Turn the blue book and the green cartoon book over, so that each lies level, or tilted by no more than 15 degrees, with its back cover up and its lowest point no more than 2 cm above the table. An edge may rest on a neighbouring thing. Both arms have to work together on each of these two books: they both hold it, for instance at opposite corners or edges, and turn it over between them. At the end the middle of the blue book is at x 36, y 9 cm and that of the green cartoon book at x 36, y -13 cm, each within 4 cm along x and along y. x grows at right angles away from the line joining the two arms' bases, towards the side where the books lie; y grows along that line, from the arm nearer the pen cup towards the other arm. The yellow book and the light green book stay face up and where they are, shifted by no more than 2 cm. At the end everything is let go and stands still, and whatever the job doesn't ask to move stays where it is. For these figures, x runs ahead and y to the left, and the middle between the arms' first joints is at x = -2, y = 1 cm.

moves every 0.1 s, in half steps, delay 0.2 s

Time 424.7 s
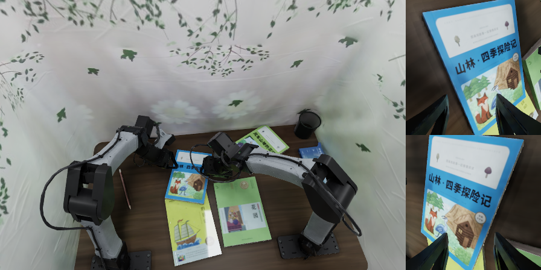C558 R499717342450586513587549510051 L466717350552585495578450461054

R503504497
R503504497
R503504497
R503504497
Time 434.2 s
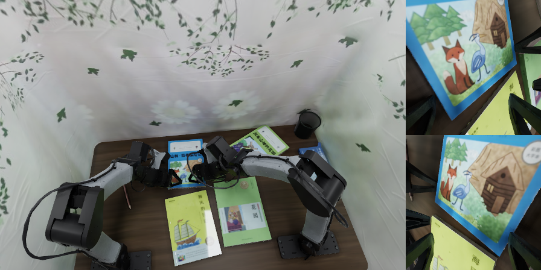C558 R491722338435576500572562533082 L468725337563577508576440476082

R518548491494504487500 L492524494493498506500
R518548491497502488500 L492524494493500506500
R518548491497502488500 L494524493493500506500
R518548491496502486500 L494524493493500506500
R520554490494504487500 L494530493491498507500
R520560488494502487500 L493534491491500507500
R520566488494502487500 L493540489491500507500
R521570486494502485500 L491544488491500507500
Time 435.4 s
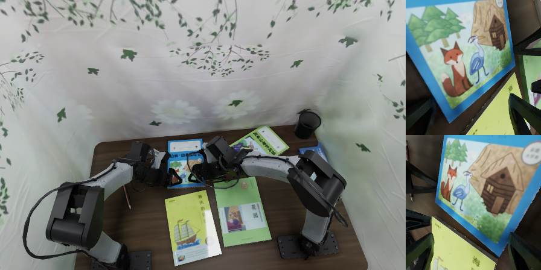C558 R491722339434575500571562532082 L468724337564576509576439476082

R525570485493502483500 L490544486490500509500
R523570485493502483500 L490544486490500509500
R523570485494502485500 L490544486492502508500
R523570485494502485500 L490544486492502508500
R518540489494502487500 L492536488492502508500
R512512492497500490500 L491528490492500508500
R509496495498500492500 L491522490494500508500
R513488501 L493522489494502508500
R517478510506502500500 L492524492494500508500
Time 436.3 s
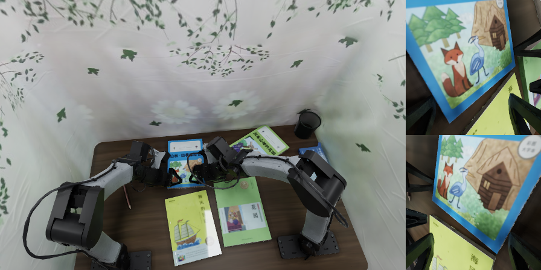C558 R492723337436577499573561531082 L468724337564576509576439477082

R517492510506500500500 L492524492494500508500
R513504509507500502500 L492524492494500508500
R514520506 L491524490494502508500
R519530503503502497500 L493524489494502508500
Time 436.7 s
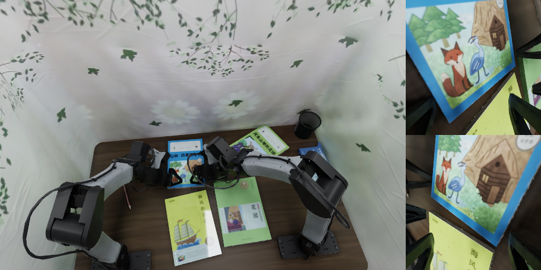C558 R493722337437578498574560531082 L468724337564576509576439477082

R524538498500502494500 L492524492494500508500
R523540500500502492500 L492524492494500508500
R521536501500502492500 L492524492494500508500
R521540501497502490500 L491524490494500508500
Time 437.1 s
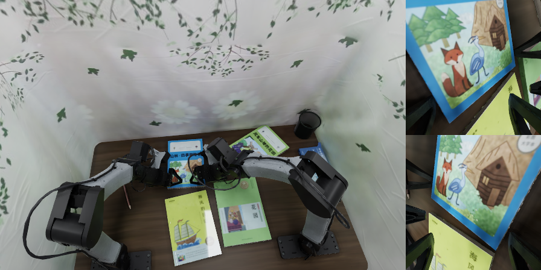C558 R493723337436577499573561532082 L468724337564576509576439477082

R525546499497502488500 L492524492494500508500
R525550499497502488500 L492524492494500508500
R525546499497502488500 L491524490494500508500
R525542499499502490500 L492524492494500508500
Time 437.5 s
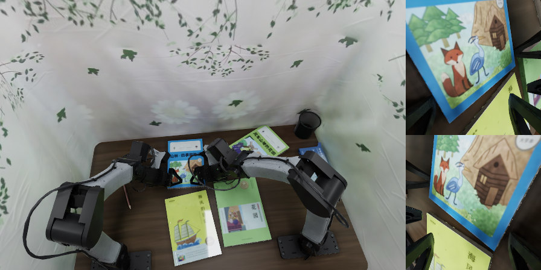C558 R493724337436577499573561531082 L468724337564576509576439477082

R523536500500502492500 L493524489494502508500
R523536500500502492500 L493524491494502508500
R523536500499502490500 L492524492494500508500
R523536500499502490500 L492524492494500508500
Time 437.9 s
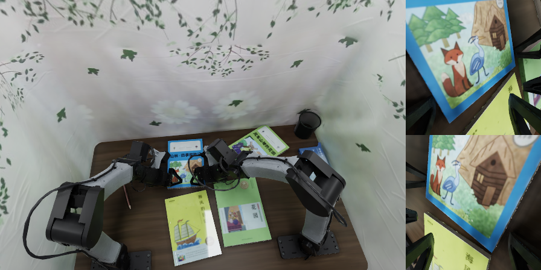C558 R493725337437577499573561531082 L468724337564576509576439477082

R523534500499502490500 L492524492494500508500
R522534498497502490500 L491524490494500508500
R522534498499502490500 L491524490494502508500
R510528499499502490500 L495522489494502508500
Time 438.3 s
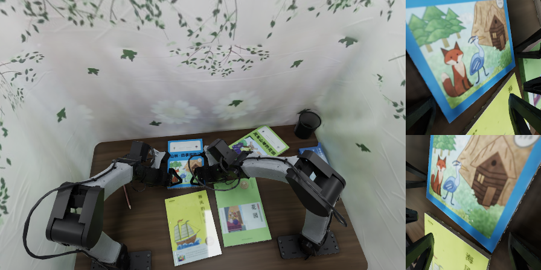C558 R493725337436577498573561532082 L468724337564576509576439477082

R496524501499502490500 L499522490492502508500
R492524500498502492500 L503522487491502507500
R490526501498502492500 L506524486491502507500
R479514493499498496500 L519516485492506500500
R468502488499494502500 L531506483492508494500
R470502488499494502500 L529506484492508494500
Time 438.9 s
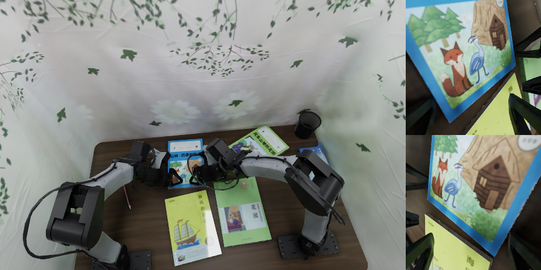C558 R492725337436577498573561532082 L469724337563577509576440476082

R450476483501488512500 L549486482495514483500
R428450478502482524500 L568466483501522473500
R430452478502482524500 L568468481500522471500
R432454477502482522500 L566468482498522471500
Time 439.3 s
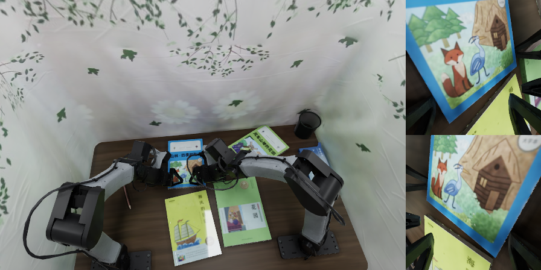C558 R492725337437578499574560531082 L469725337562578509577441477082

R432454477502482522500 L566468482498522471500
R432452477502480522500 L564468483500522471500
R432452477502480524500 L564468483500522471500
R432452477502480524500 L564468483500522471500
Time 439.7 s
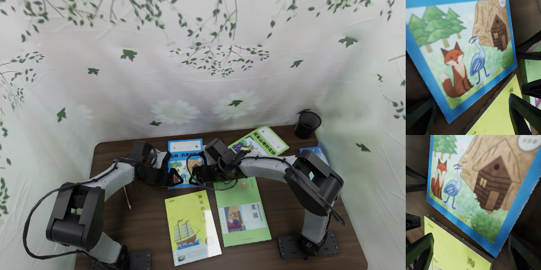C558 R492725337438578499574560531082 L469725337562578509578441478083

R432454477502480524500 L566468482500522471500
R432454477502480524500 L566468482500522471500
R431424482495480526500 L561428502496522464500
R430394486488478530500 L558388522495524458500
R431372492477476531500 L560364529488522456500
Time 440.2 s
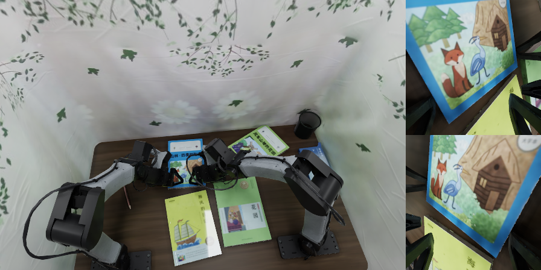C558 R492725337438578499575559530082 L469725337561579509578441478083

R435356497472478533500 L558352538489520451500
R441338489471476537500 L565342526489518451500
R444324476472474541500 L569338510489518451500
R448320454476474542500 L570332491494514454500
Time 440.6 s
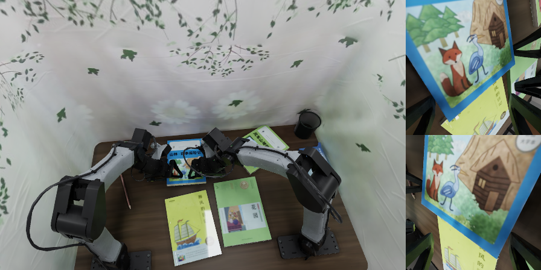C558 R492716339441580488577560522083 L469714339562578494577438487083

R448322440482474540500 L567334480498510455500
R452328432490474540500 L571340470504510455500
R456322431497474542500 L571334464511508456500
R453344440503476543500 L568358475515508456500
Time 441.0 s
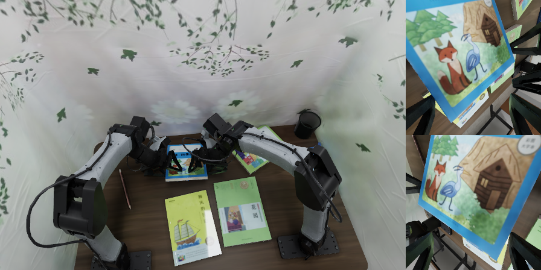C558 R493702337442577475577562513083 L470700336564575483576435495083

R447364452506478544500 L562386485513508457500
R445386459506478544500 L559414490507510459500
R446392461505478542500 L559424490505510459500
R445394459505478542500 L559424490505510459500
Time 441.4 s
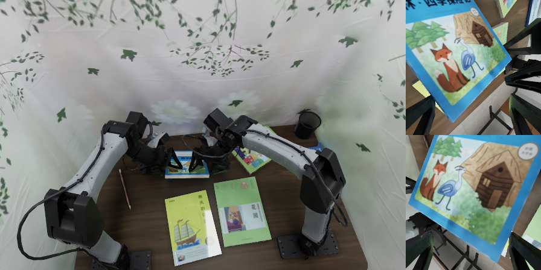C558 R494695334442577473577562512083 L472690334565575486575434493084

R446394461505478542500 L559424490505510459500
R446394461505478542500 L559424490505510459500
R445394459505478542500 L559424490505510459500
R444384463501478543500 L565422488502510456500
R445376467497478542500 L569420487498510455500
R444356478497476542500 L568400500500510454500
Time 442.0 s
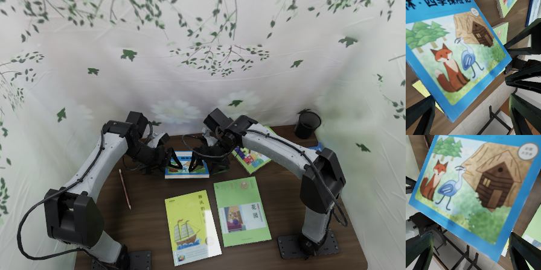C558 R494694334442577473577562512083 L472690334565575486575434494084

R442350491498476544500 L566382513502510454500
R437362526504476546500 L565376549510510454500
R432380548510476545500 L564378574516510454500
R432410525508474543500 L564396559516510452500
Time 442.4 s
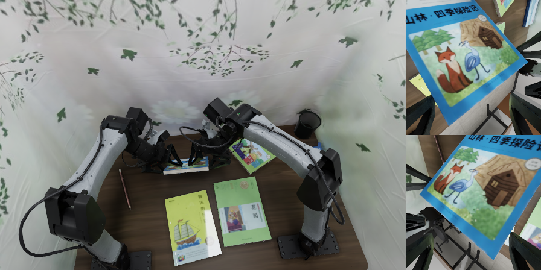C558 R494682336442577472577563512083 L472685335564575484576435496084

R435434489505472540500 L563410526515512450500
R439446459498472538500 L568416498511514449500
R441446450495474536500 L569416494511514449500
R441446450495474535500 L569416494511514449500
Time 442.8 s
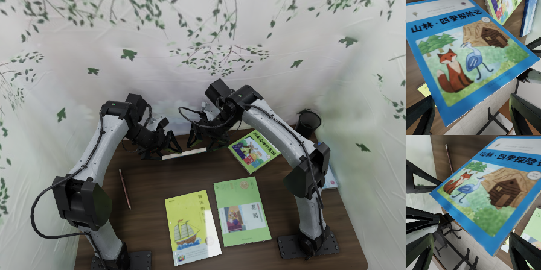C558 R493676347439576477575565515083 L471682344563577487577436496084

R441446450495474535500 L569416494509514450500
R441446450495474535500 L569416494509514450500
R441448450493476535500 L569416494511514449500
R441450450492476533500 L569416496511514449500
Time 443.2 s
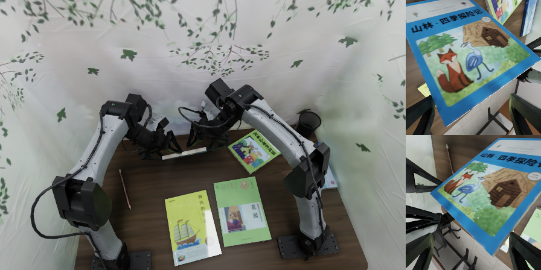C558 R493676347439576477574565516083 L471682344563577487577436496084

R441450450492476533500 L569416494511514449500
R440446433501474535500 L574398482519516449500
R441444414508472537500 L576380469526518449500
R444446408523470537500 L578382460540520450500
R447434398531470537500 L580384453554522448500
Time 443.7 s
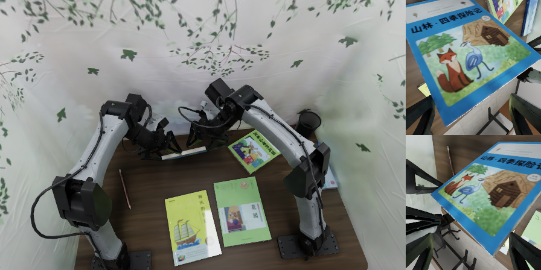C558 R493677348438576479574565518083 L471682344562577488578437496084

R446428401538470539500 L582396444557526449500
R446428403540468539500 L584412436549530453500
R447432405540468539500 L586428435546534456500
R444432410542466538500 L585436431545536459500
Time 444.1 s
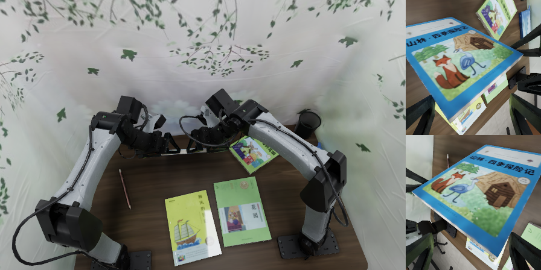C558 R493679345438578495573560532083 L470677344561579510578442478084

R443430412545464537500 L582442430543538461500
R443426414548464539500 L581446426542540464500
R444422418552464540500 L581454424542542466500
R445418422554464539500 L580462422542546470500
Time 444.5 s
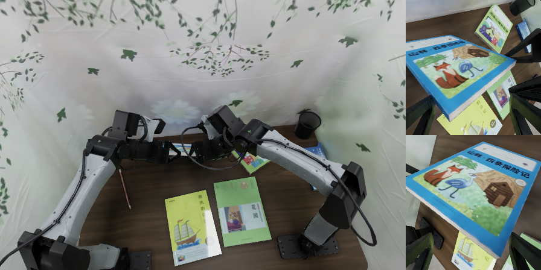C558 R493682341437577511572552545083 L471676343560573532579452462084

R446416426556464539500 L577470425541546474500
R447416429556464537500 L574474430541544476500
R450418431555464535500 L573482432540544481500
R450418433555464533500 L568488432537544484500
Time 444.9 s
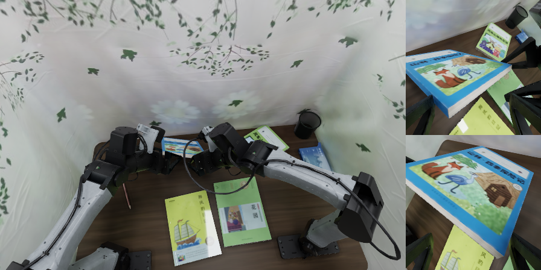C558 R493685339435570530571541558083 L471675341559562551580465450084

R449412435541462530500 L569490435521546486500
R450404439528464528500 L568490438506546486500
R450398445521466530500 L568486444500546485500
R448396446517466533500 L568486444498546484500
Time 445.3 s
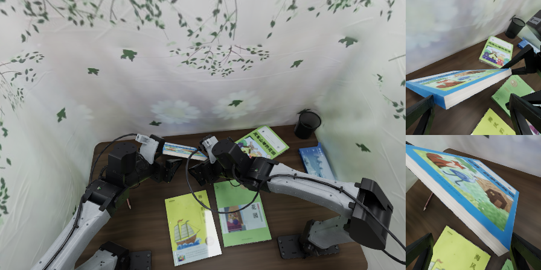C558 R493689337434563540569529566083 L472675340559551563580477444084

R448398446515466531500 L568484444498546484500
R447398444515464531500 L568484444498546484500
R447396444515464531500 L568484444498546484500
R447398444513466532500 L568484444498546484500
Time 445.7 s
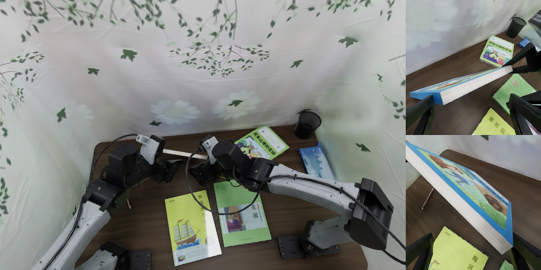C558 R493689338434563542569527567083 L472676340558551563580478444084

R451394451515468531500 L564494447494544485500
R458390460517472531500 L560504453492540488500
R462388467517474531500 L557516457489538489500
R465384472519476532500 L554524462485536490500
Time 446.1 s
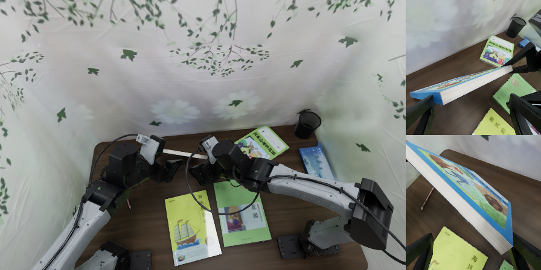C558 R493688338434563542569527568083 L472676340558551563580478444084

R467384478519478530500 L551524465485534490500
R469390479518480528500 L547524466485532492500
R464396475516478529500 L546512465489532489500
R463400471514476527500 L546498465492532488500
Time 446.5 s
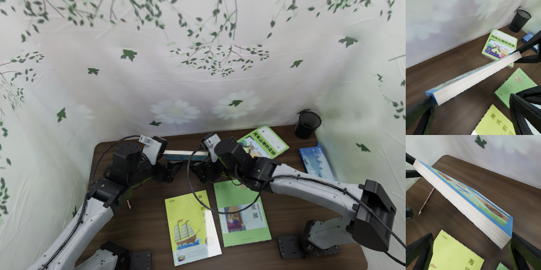C558 R495686340435560546570525567083 L472681340557556560581477446084

R460404469511476526500 L546488465496532485500
R460406469511476526500 L546488465496532485500
R460404469512476528500 L546488465496532485500
R460404469512476528500 L546488465496532485500
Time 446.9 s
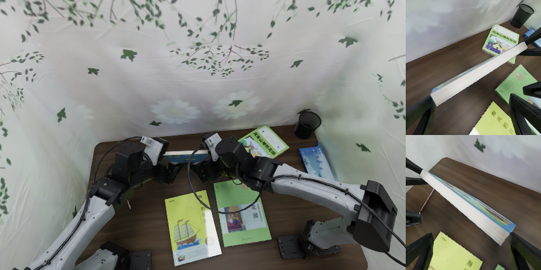C558 R495685340435559547570524568083 L472683340556558559581476446084

R460406469509476526500 L546488465496532485500
R460406467509476526500 L546488465496530485500
R477426484507476525495 L527480484500528485495
R493446498504476522495 L509472504506526484495
R495454497503476520490 L507470509508526485490
R504472499503482512490 L497472511510520491490
R507484504504488507490 L488472516509512495490
R517494524512490499490 L471484531515508508490
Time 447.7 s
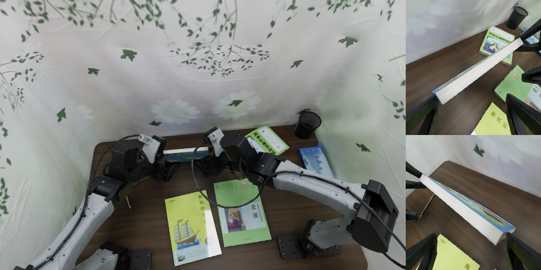C558 R496684344431557545567526569073 L471683341561556556577473442074

R528502542522492488490 L454496546522504519490
R522502535520492488490 L463490539521504517490
R509508525519484486490 L479488531524512518490
R501518520520478482490 L489490528524520520490
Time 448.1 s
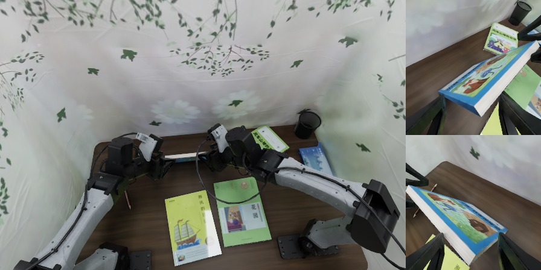C558 R499684348431556545565522573057 L467686344561557555577477440058

R500524523519474480490 L493492529522526521490
R501532527518472476490 L499488527522532521490
R501538525516470477493 L502484524522536519493
R493524521516466481500 L506482523523538516500
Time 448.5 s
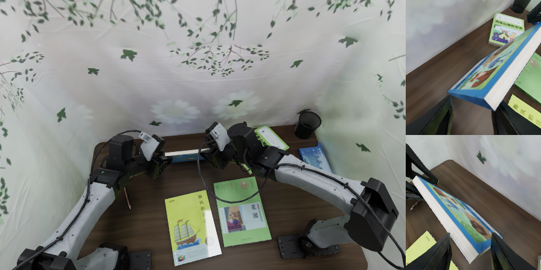C558 R499685350428556542557512582042 L466690347560561553572487432043

R484494517521462492500 L507484525524540512500
R479484516522460496500 L507486527525540510500
R481492514520460499500 L509490525525540508500
R483498513518460499500 L511492524525538508500
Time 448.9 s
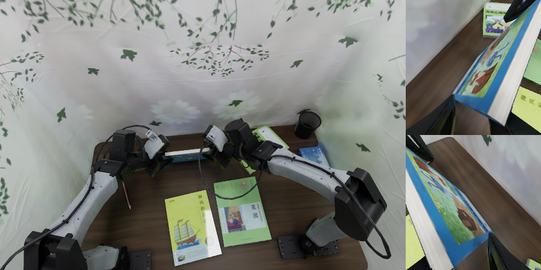C558 R500693353430563534545501589037 L467693349564563544560496420038

R486494510515470500500 L507486519520530505500
R484490509515472502500 L505484519519526503500
R484486509516474504500 L503482520519524501500
R486490510514474505500 L504484522519524501500
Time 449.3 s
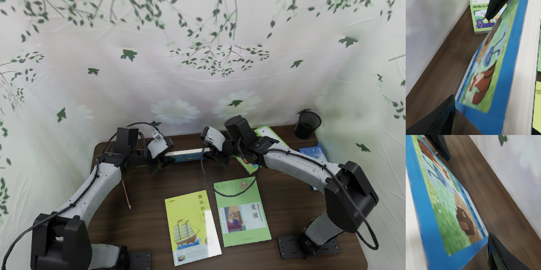C558 R499696355427563526530495595037 L469697350568564537545503411038

R488486509511480503500 L499482519516516500500
R484484509514478505495 L499482519519518501495
R484484511516476504495 L498484521519522501495
R486486510513478503500 L498484521517520502500
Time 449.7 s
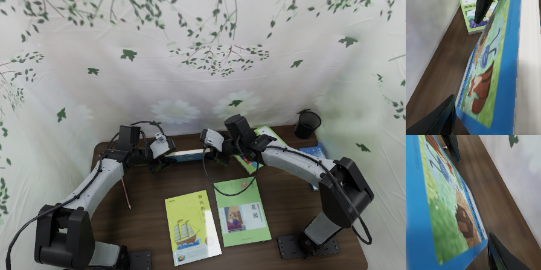C558 R498698355426563521520491598036 L470699351570563532536508407037

R486484508511476503490 L499480519516522500490
R485480506509474504495 L500474516516524500495
R488478508508480506490 L499472519516518498490
R489478507506488507490 L497472518514512496490
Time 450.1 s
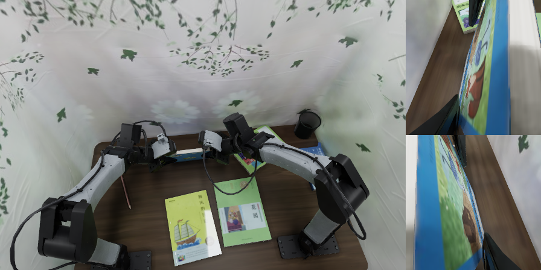C558 R497699356424564515509487599026 L471700351572564527526511404027

R491480507504492505490 L494474516511506495490
R493482504502496506491 L497478511507504494491
R493482504500498506491 L498480509503502495492
R493484504497500505492 L498480509503502495495
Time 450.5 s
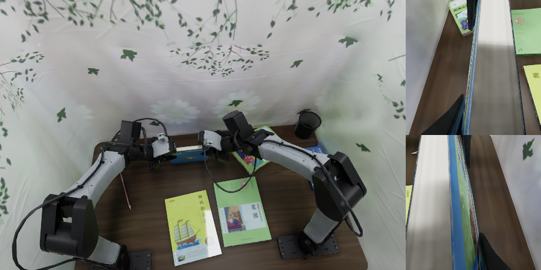C558 R497699356423563513502483599017 L471699352573564526520516403017

R493486506497502505492 L498482509500500494495
R495486505497502505495 L500484508501500496505
R495488505499502504505 L502484506
R497488505 L502486506
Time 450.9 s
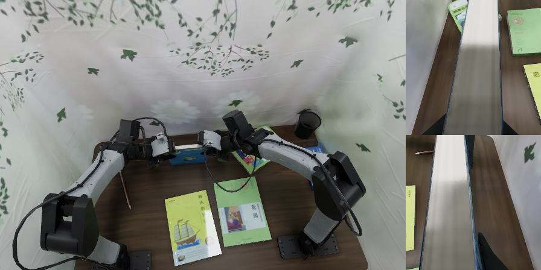C558 R496698356423562511501483599015 L470699353573563525519517403016

R497490505 L501488504
R497492503 L502492501
R499494502 L502492501
R499494502 L502494501
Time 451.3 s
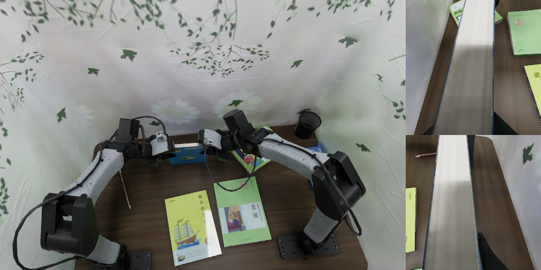C558 R496698356422562511501484599015 L470698353574563526519517403016

R499494502 L502494499
R498496501 L502496499
L504496499
L504498499
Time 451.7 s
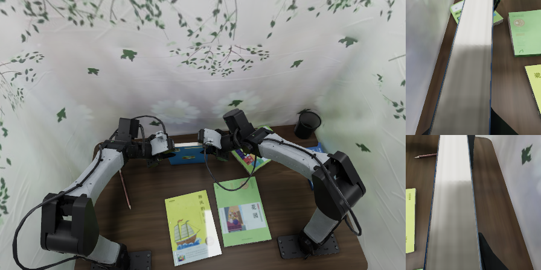C558 R496697357422561511502484599015 L470697354574562526519517403016

L503498497
R498492499489502499508 L500492494489500497508
R496486495479502498500 L498486492478500496500
R492488492470502496500 L495488489470500496500
R490498486465500495500 L494498485468502496500
R488510472460500497500 L492508471464502495500
R487514460457500495500 L491512459462504496500
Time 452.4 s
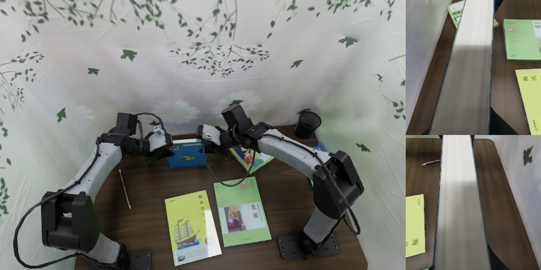C558 R495694355422563505502495600015 L469694352575564519521504402016

R488518456455500496500 L490516457461504494500
R487522460455500494500 L489520459463504494500
R489532482459500495500 L491530484467504494500
R492542502461500494500 L492538502470506496500
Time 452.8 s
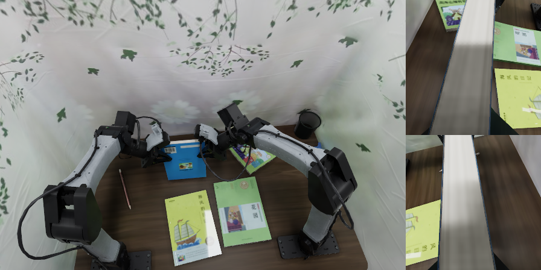C558 R493694350423563491503518598015 L467694346576565504522480405016

R495544518465506493500 L497542519472502497500
R496544524465508495500 L501542525474498497500
R497540528462514492500 L499536527470490498508
R498538530458520491500 L500532529465482499500
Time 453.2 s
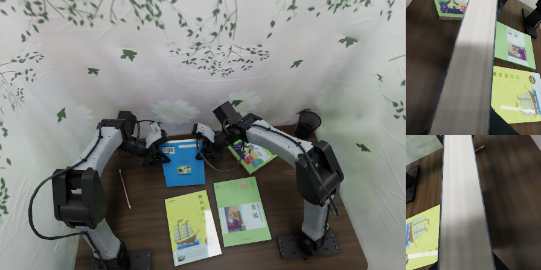C558 R492698351425563480505536593015 L466698348577564493523463410017

R498536532458526489500 L502532529459476501500
R501538533457528487508 L501532527457474501508
R501540533455532485500 L499536527453468503500
R501542533452536484508 L499538527449466504508
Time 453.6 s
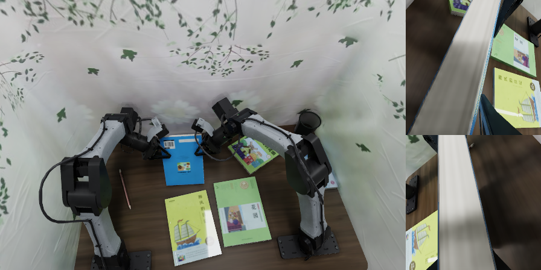C558 R491702357424561477515550585017 L465702355577563492531451418020

R501540527456536483500 L499536519453466503500
R501538520460534484508 L500532515459468503508
R502534516467532484508 L500528508463470502500
R502534516469530484500 L500530506464472504508
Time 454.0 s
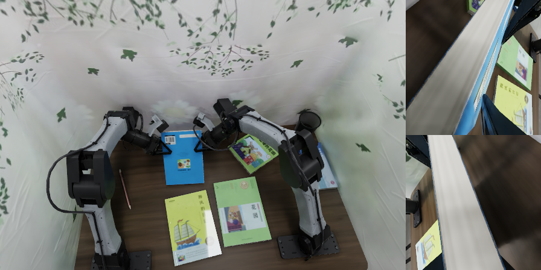C558 R491706362424560477529563572021 L465706360577563492543439433024

R503544518471534485508 L501540510466468503500
R502554522473538485500 L500548515468464505508
R498566517484534486514 L505558509478468504514
R496576501489526484508 L511568495485474506505
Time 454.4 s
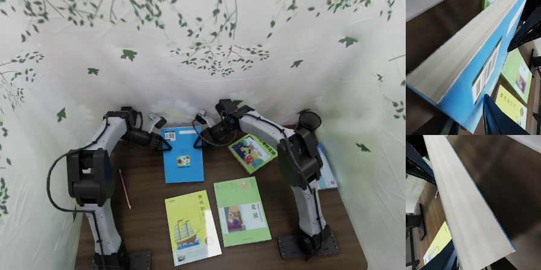C558 R490707368422560484540568562024 L464707366578563499552434445027

R491580490502518485524 L515568488499484511522
R489582482512510484519 L518560483511490518518
R494584479518508483519 L514556482520490521520
R498580478524508483510 L508558483525490524510
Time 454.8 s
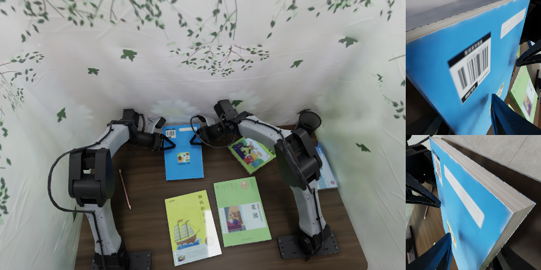C558 R488713374421562499551566555048 L466715371579561511559432455049

R501572475521508480512 L501560479518488528512
R507566473515510477507 L498558478512486530507
R517548479504516470507 L488542480502480539507
R527534484496522462500 L477530485494476545500
